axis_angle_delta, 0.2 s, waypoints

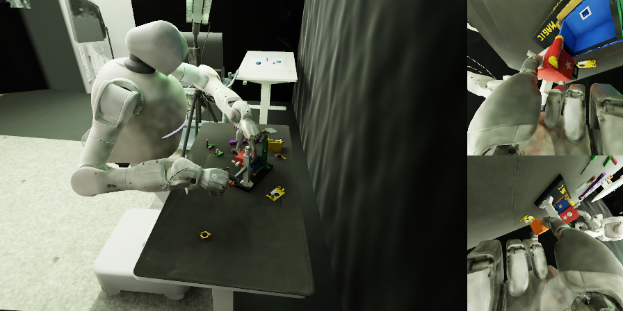R 387 -202 115, 35 55 -76, -85 52 -1, 17, tips -48 -82 193, -47 -107 193, -28 -80 96, -7 -84 89, 10 -90 78. L 451 0 130, -6 -36 -93, 86 -49 13, 59, tips -50 60 198, -49 132 198, -25 77 97, -6 79 93, 13 85 83. Camera 473 -1095 816, -6 84 -53, 100 7 0

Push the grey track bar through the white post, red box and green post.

right position: 0.0 0.0 0.0; gripper: 0.0; thumb: 0.0 0.0 0.0; index: 0.0 0.0 0.0
left rotation: 0.60 -0.21 0.77 0.1; gripper: 1.7; little: 0.0 0.0 0.0
